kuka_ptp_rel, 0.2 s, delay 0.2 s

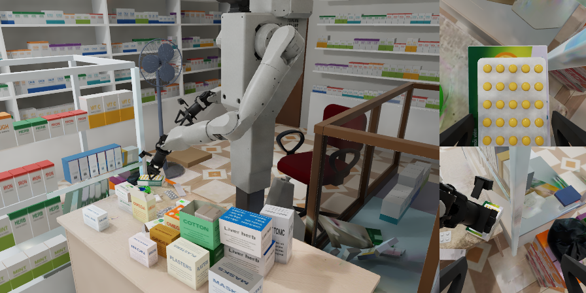R joints 55 -1 -11 140 -14 -32 -7, 266 -316 287, 78 -16 -61, -21 -98 0, 89. L joints 37 0 -86 -61 75 35 -37, 464 -260 48, 33 -26 -91, -61 -79 1, 71. Torso joints -145. Base. Head 0 66. Camera 1076 1319 813, -52 -78 -34, -83 55 0

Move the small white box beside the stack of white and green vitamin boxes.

L: GRIP(89.7)
